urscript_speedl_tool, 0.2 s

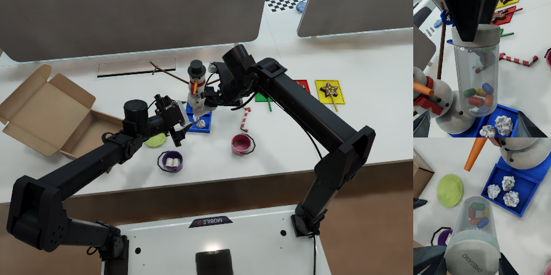R 4 598 463, -54 81 25, 83 44 35, 43. L -78 631 449, 75 33 58, 38 51 -77, 70. Camera 824, -2 87 49, 100 2 0

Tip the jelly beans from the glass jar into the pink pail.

speedl(in_tool([0.000, 0.000, 0.000, 0.00, 0.00, 0.00]), a=5) # right
rq_move(255) # right
speedl(in_tool([-0.002, 0.003, 0.091, 0.00, 0.00, 0.00]), a=5) # left
rq_move(51) # left
